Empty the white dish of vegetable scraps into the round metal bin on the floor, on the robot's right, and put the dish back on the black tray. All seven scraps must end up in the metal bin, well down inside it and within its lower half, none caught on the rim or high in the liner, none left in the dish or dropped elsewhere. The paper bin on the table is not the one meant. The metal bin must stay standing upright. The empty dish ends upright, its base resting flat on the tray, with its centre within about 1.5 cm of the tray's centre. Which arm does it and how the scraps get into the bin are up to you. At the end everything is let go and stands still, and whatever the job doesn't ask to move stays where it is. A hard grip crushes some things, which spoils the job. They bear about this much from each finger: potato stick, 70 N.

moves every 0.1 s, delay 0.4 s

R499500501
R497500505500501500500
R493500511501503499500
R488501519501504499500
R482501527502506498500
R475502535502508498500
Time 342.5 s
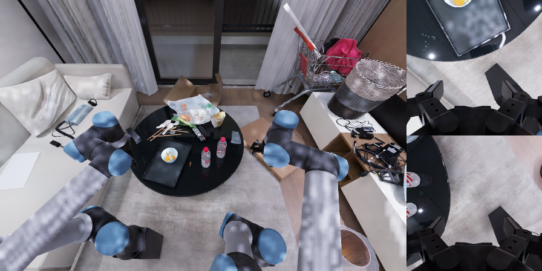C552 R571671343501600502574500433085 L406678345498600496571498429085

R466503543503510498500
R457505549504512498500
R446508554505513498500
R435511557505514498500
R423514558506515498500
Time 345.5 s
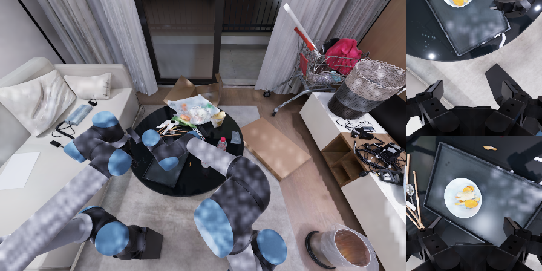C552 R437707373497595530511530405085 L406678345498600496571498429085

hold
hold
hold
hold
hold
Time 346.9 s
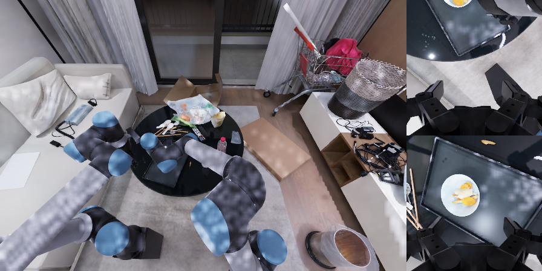C552 R436711373497595530510530405085 L406678345498600496571498429085

R502521504500503500500
R502522504500503500500
R502520503
R502520504500503500500
R502520504500503500500
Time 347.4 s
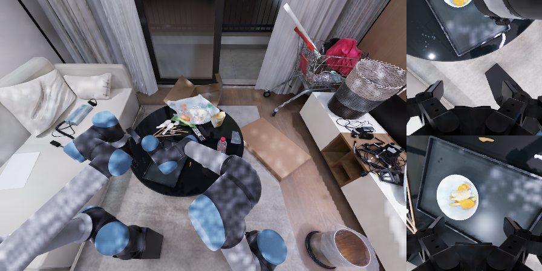C552 R436717374498595530508530405085 L406678345498600496571498429085

R502519504500503500500
R502519504500503500500
R502519504500503500500
R502518504
R502516504500503500500
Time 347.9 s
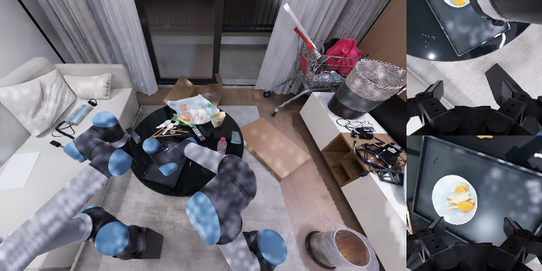C552 R436723375499595530505530405085 L406678345498600496571498429085

R502515504
R503514504
R503513503499502500500
R503512503
R502511503499502500500
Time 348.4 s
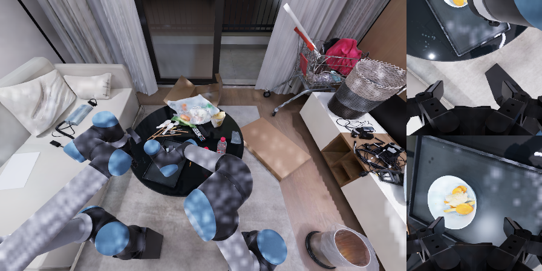C552 R436727376499595530503530405085 L406678345498600496571498429085

R502510502
R502508502
R501507502500502500500
R501507502
R501506502
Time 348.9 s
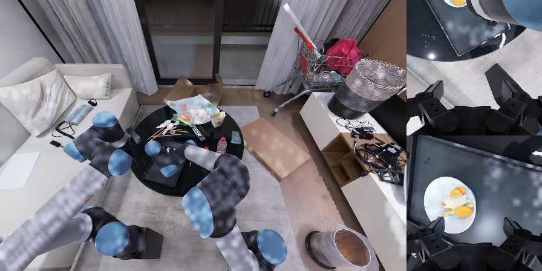C552 R436731377500595530501530405085 L406678345498600496571498429085

R501506503
R501505502
R501505503500502500500
R501505503
R501504503
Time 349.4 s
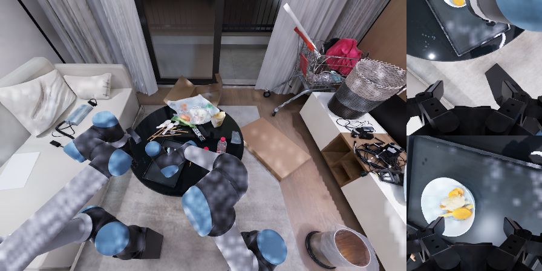C552 R436732377500595530500530405085 L406678345498600496571498429085

R501504503
R501504503
R502504503
R502504503
R502504503500502500500
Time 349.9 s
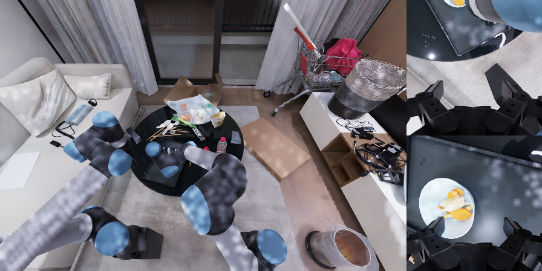C552 R436734377500595530499530405085 L406678345498600496571498429085

R501504502
R501503502
R501502502
R501501501
hold
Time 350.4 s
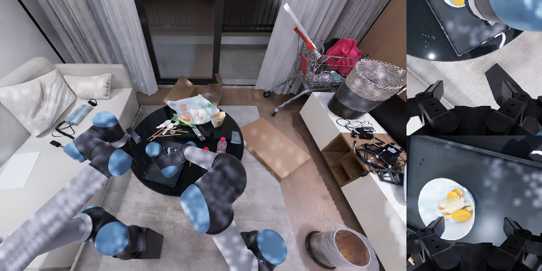C552 R436735378501595530498530405085 L406678345498600496571498429085

hold
R502503502500500500465
R502506503500500500465
R502508504500500500465
R501509503
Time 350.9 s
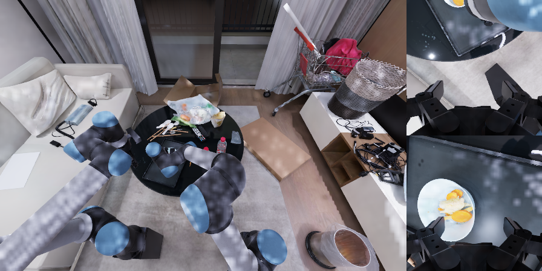C552 R436735378501595530497530405085 L406678345498600496571498429085

R501509503500499500460
R501509502500499500474
R500508502500499500485
R500508502500499500485
R500508501500500500492
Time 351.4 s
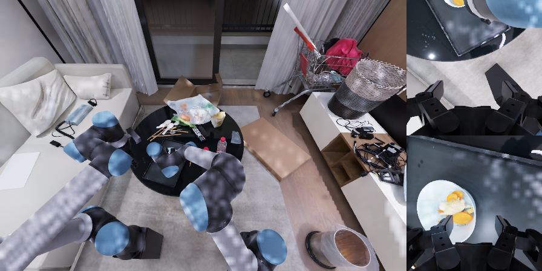C552 R437737379501595530497530405050 L406678345498600496571498429085

R500507501
R500506501
R500505501500500500489
R500504501500500500489
R500504501500499500489
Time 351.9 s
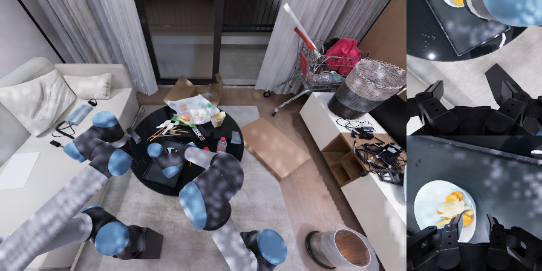C552 R437739380501595530497530405035 L406678345498600496571498429085

R500504501
R500504502500499500494
R500504502
R500504501
R500504501
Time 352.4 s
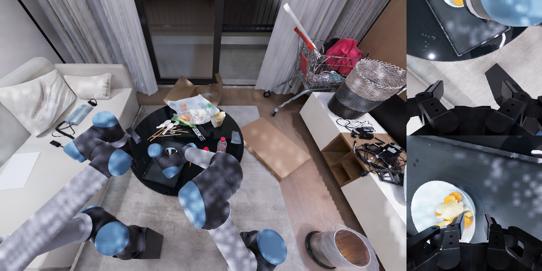C552 R437741380501595530497530405024 L406678345498600496571498429085

R500503501
R499503501
R499503501
R499502501500500500476
R499501501500500500476
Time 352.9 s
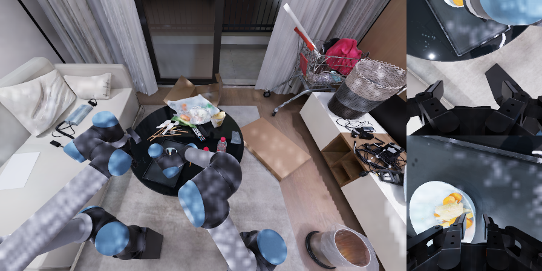C552 R437742380501595530498530405024 L406678345498600496571498429085

R499501501500500500476
R500500500
R500500500500500500484
hold
hold
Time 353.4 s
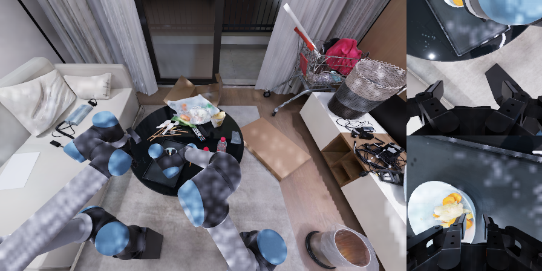C552 R437743381501595530497530405016 L406678345498600496571498429085

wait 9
R501495500
R502491501
R505482503
R508474505500499500496
R515462509500498501496
R521452512
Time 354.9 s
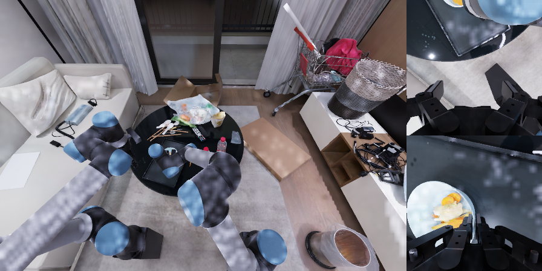C552 R437742381501596530497530405004 L406678345498600496571498429085

R530441516500497501496
R536433520500496500496
R542428523500495500496
R546425525500495500496
R536442519500496500496
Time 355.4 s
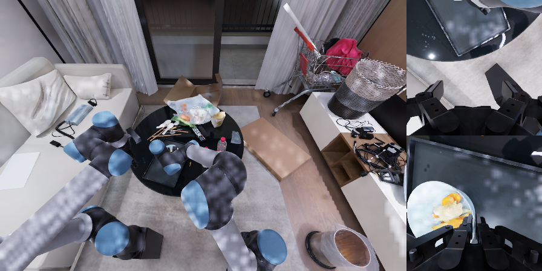C552 R441733383501596530498530404004 L406678345498600496571498429085

R534447518500497500496
R532451517500497500496
R528456515
R525460514501497500496
R517471510
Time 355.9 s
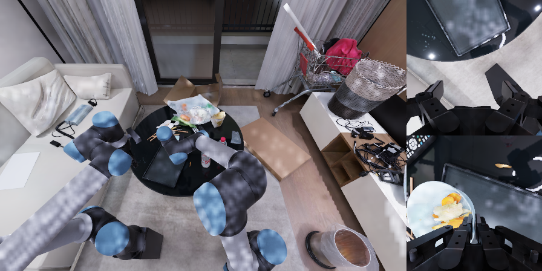C552 R453713389500596529503529404004 L406678345498600496571498429085

R511480507
R505488504
R502492502
R500495501
R499498500
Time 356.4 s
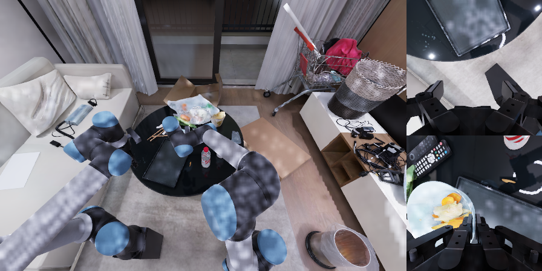C552 R461703393499596530505530405004 L406678345498600496571498429085

hold
hold
R499502499
hold
hold
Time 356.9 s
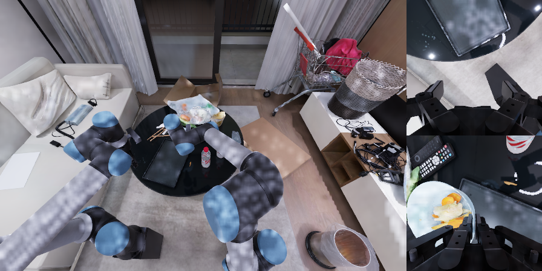C552 R462700393499595530506530405004 L406678345498600496571498429085

hold
hold
hold
hold
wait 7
R509496504500501500496
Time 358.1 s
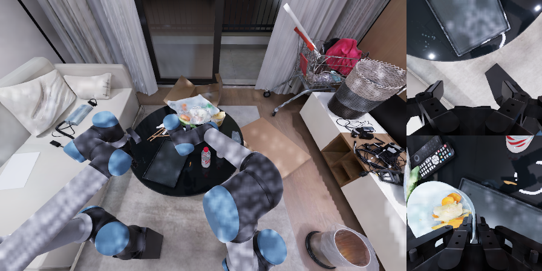C552 R462701393499595530505530405004 L406678345498600496571498429085

R534485511500504500496
R571471519500508500496
R613455523500513500496
R601459519500512501496
R628451514500515501496
R598463508500512501496
R624456500500515500496
R596466498500511500496
R621460487500515500496
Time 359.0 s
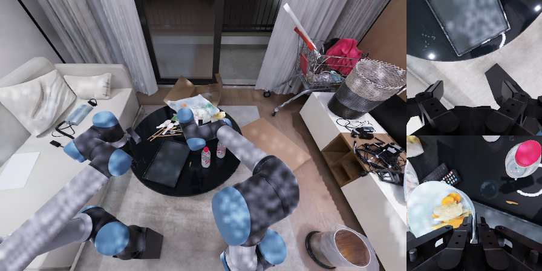C552 R489691398502595530495530405004 L406678345498600496571498429085

R637458474500517500496
R612466476500515500496
R618467465500516500496
R610471458501516500496
R600475455501515500496
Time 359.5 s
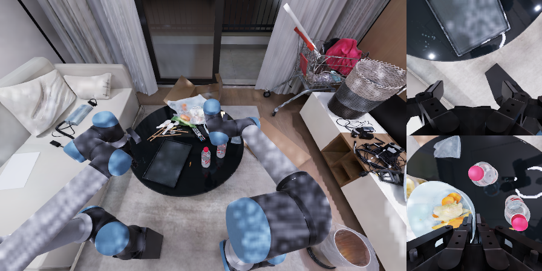C552 R519681396506596529483529406004 L406678345498600496571498429085

R580481460501513500496
R554487471501509500496
R531492482500505500496
R516495490
R508497495
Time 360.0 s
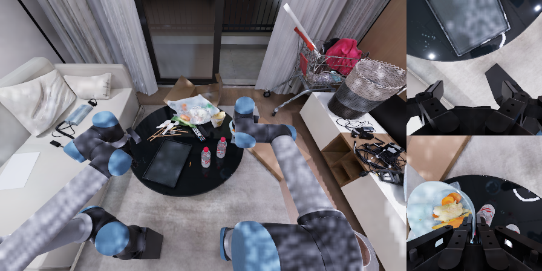C552 R555671383511595528467530411004 L406678345498600496571498429085

R504498497
R502498498
R501498499
hold
hold
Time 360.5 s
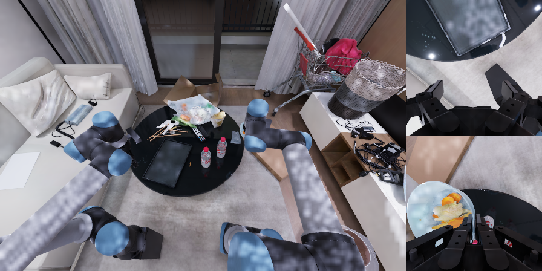C552 R560670380512596527464530412004 L406678345498600496571498429085

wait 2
R504501502500501500496
R514506505500504501496
R531513510500508501496
R553523515500513502496
R577533518499519503496
R601544517499524504496
